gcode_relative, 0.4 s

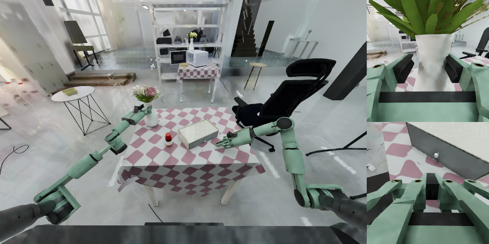R 574 -215 56, 25 66 -70, 94 -35 0, 0. L 825 265 173, 95 -31 -5, -31 -95 1, 55. Camera 103 -3 615, 78 1 -63, 0 -100 -1

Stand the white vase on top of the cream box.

T1 G91 G1 X-0.1 Y-0.2 Z0.0 A0.0 B0.0 C0.0 S0.3
T2 G91 G1 X-1.3 Y-0.6 Z62.0 A0.0 B0.0 C0.0 S14.8
